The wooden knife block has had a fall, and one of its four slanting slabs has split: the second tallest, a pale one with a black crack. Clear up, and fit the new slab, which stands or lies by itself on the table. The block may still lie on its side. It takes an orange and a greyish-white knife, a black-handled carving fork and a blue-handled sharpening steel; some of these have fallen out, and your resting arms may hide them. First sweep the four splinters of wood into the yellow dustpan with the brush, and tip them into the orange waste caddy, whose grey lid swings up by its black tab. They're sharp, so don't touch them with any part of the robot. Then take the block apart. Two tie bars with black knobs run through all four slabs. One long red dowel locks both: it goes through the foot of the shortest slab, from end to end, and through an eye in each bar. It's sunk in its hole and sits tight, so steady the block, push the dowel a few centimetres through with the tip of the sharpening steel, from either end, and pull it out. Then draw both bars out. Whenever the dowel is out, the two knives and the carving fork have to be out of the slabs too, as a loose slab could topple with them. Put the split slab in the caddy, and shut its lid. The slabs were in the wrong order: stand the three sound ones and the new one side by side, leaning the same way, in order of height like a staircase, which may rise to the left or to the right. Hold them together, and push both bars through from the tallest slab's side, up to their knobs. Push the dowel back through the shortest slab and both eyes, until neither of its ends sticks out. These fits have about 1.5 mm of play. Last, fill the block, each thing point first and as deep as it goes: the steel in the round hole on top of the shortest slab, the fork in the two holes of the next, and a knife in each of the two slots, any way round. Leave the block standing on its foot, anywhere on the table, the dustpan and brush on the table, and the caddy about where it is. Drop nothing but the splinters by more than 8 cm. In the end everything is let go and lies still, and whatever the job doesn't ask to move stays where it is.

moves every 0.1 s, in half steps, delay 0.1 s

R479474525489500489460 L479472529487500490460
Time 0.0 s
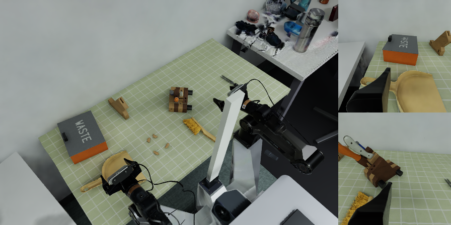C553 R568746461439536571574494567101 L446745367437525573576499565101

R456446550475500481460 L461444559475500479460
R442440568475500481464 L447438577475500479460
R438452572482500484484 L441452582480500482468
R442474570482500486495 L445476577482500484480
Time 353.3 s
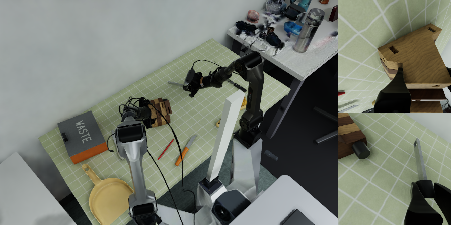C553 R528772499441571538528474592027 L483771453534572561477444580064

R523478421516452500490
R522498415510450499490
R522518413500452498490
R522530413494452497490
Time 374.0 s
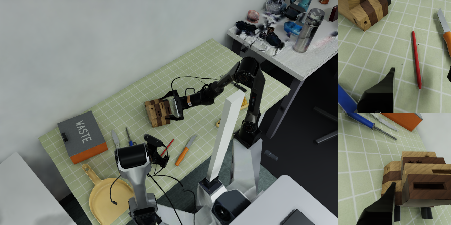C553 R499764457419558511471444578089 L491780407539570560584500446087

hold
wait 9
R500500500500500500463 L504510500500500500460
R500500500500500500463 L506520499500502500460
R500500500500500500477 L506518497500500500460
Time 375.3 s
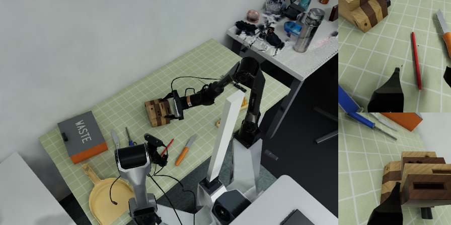C553 R499764457419558511471444578070 L491779407539569561584501445063

R500500500500502500490 L505516495498500498477
R500500502500502500490 L503518494496498498489
R500500502500500500490 L503524494
L501528494
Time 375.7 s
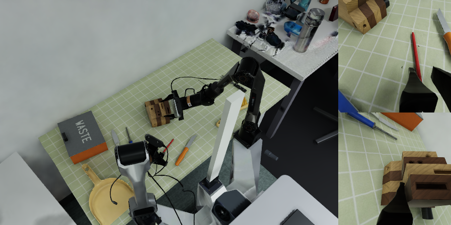C553 R499764457419558511471444578064 L491780407540568562583502445031

L501528494
L501528494
L501528492
L501528492
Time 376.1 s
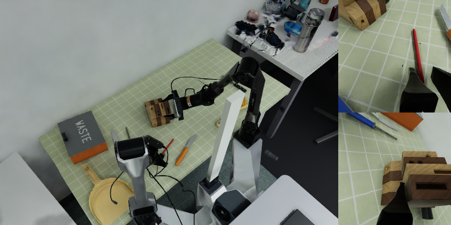C553 R499764457419558511471444578064 L491783408540568561583502445030

L501524492
L501518494
L501512494
L501510492
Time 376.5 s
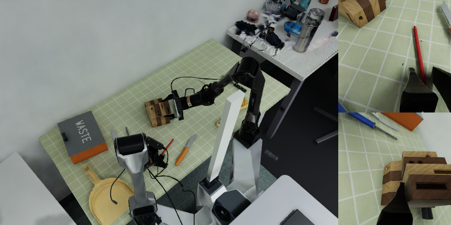C553 R499764457419558511471444578064 L491785408540568562583502445030

L501510492
L501510492
L501510492
L501510492
L501510492
L501510494
L502508496
L500504498
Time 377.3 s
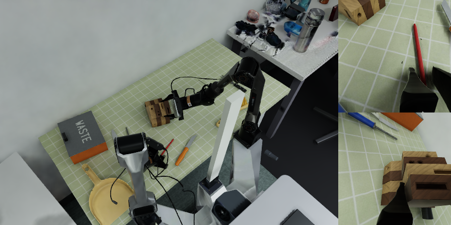C553 R499764457419558511471444578064 L491786407539569561584500445030

hold
hold
L500502498500500500470
L500502498500500500470
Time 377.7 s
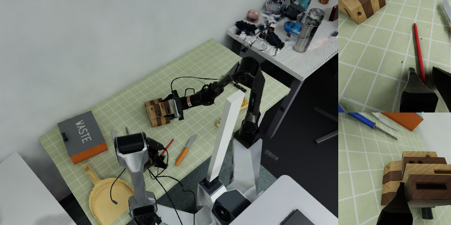C553 R499764457419558511471444578064 L491786407539569561584500445023

L500502498500500500485
L500502500500500500495
L500502500500500500495
L500502498500500500495
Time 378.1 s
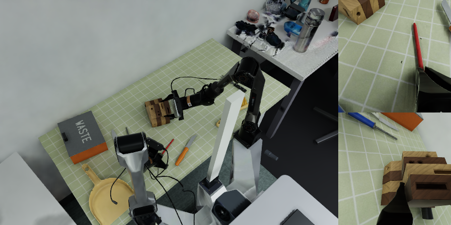C553 R499764457419558511471444578064 L492786407540569561583500445006

L500502498
L498502498
hold
hold
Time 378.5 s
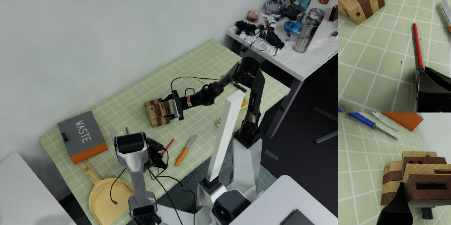C553 R499764457419558511471444578064 L492786407540569561583500445006

L500476500
L500450500500498500495
L500456504503484496495
L499472510509470491495
L500488514513458488495
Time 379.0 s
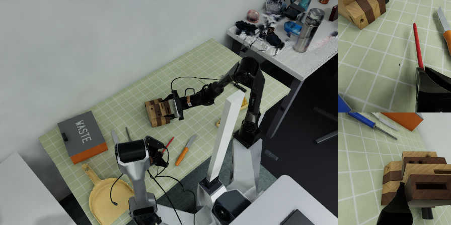C553 R499764457419558511471444578064 L492782406539568562586499448006

L498488518515452488495
L498492520513452488495
L496494521511450489495
L496496519505450491495
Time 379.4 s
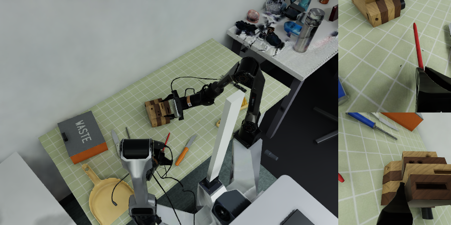C553 R499764457419558511471444578064 L492781407526562574596495471006

L496496517503448492495
L496496515497448492495
L498496518495448491495
L500498516491450491495
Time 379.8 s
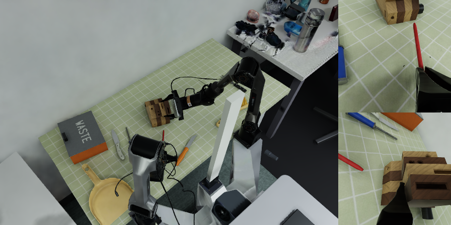C553 R499764457419558511471444578064 L492781409504561579600492501006

L504498514487452490495
L505498509487460492495
L509496507489466491495
L508498513493480495495
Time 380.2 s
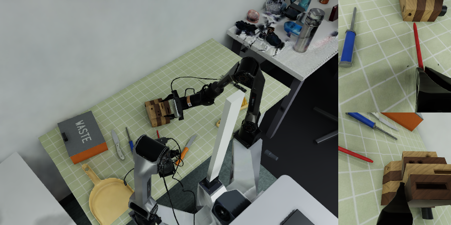C553 R499764457419558511471444578064 L491782410487567573596490526006

L507500521497492494495
L505504524
L505506522
L505502522
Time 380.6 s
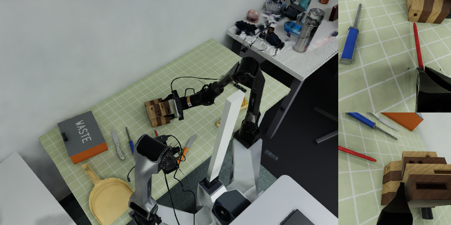C553 R499764457419558511471444578064 L490783411484568572595490530006

L505500524
L505498524
L505498524
L506498517
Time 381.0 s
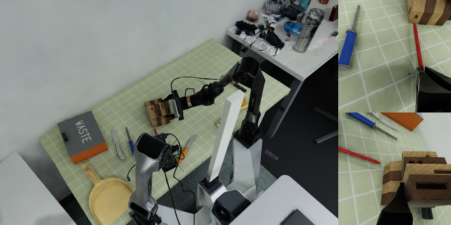C553 R499764457419558511471444578064 L490783414484568572595490530006

L507498511
L509498509
L509498507
L509498507
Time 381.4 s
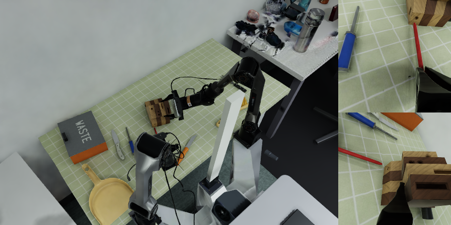C553 R499764457419558511471444578064 L490783415485568572595490530006

L509496507
L509496507
L509496507
L509496507
L509496507
L507496507
L505498505
L502498504
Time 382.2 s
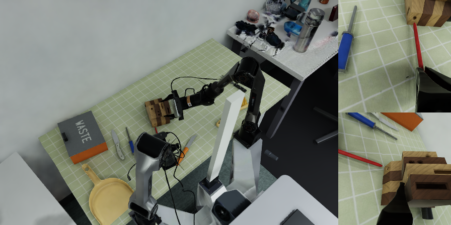C553 R499764457419558511471444578064 L490783416486568572595489529006

hold
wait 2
L499498506
L497498508
L497498512
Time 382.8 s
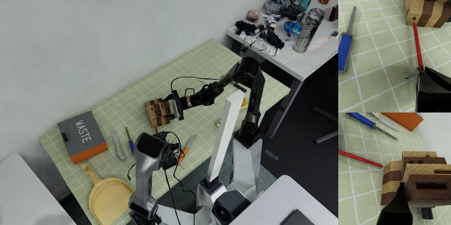C553 R499764457419558511471444578064 L490783417486568572595489529006

L495498513
L497500508
hold
hold
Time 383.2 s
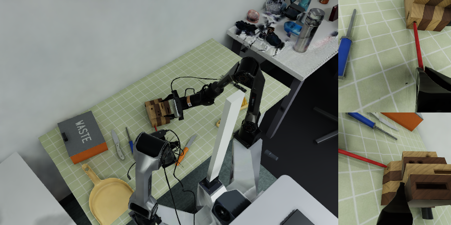C553 R499764457419558511471444578064 L490783418486568572595488530006

hold
L500502502
L498502504
L499502506
L497502508
L497502508
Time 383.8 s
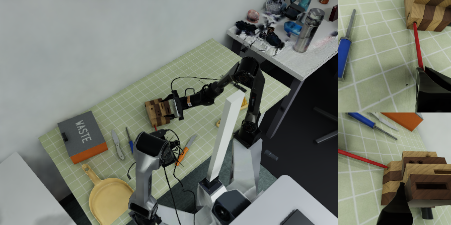C553 R499764457419558511471444578064 L490783419486568572595488530006

L497502508
L497500512
L498500514
L497500510
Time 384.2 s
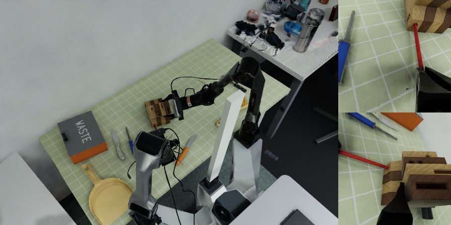C553 R499764457419558511471444578064 L489783421486568572595488530006

L498500504
hold
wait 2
L499500506
L497500510
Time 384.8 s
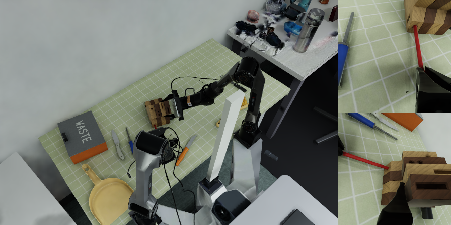C553 R499764457419558511471444578064 L489783422486568572595488530006

L496500515
L496500517
L496500517
L496500517
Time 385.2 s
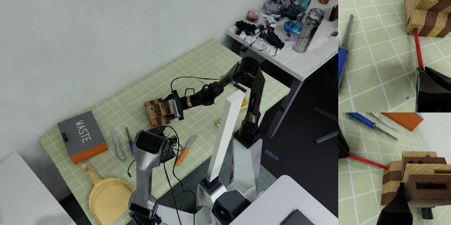C553 R499764457419558511471444578064 L488783424486568572595488530006

L496500517
L496500517
L496500519
L494500521
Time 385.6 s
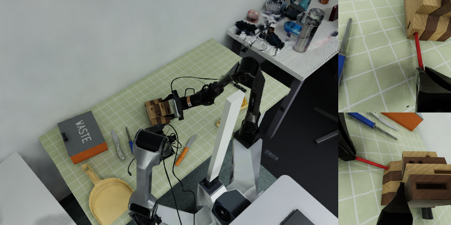C553 R499764457419558511471444578064 L488783427486568572595488530006

L493500523
L493500523
L493500523
L495500523
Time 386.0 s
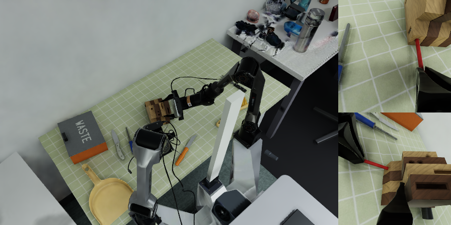C553 R499764457419558511471444578064 L486783431486568572595488530006

L495500523
L494500521
L492500521
L493500523
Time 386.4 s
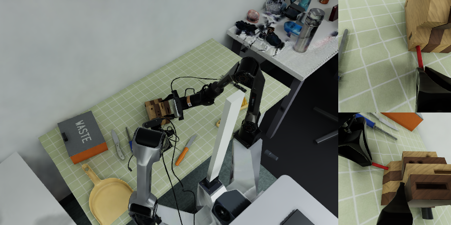C553 R499764457419558511471444578064 L485783435486568572595488530006

L493500523
L495500523
L496500515
L498498514
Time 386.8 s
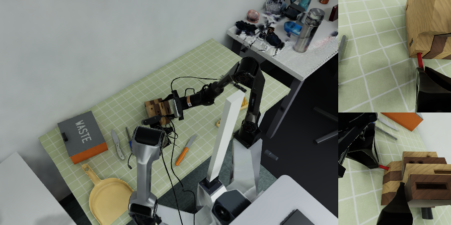C553 R499764457419558511471444578064 L484783438486568572595488530006

L496498517
L496498517
L494500521
L494500521
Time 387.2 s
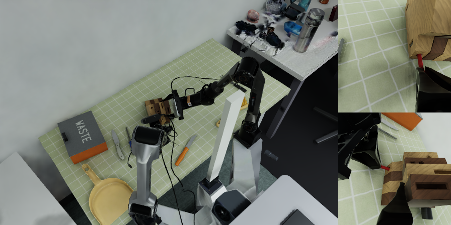C553 R499764457419558512471444578064 L484783439487569571595488529006

L492500521
R502500496 L494500517
R502500496 L495500513
R500500496 L497500508
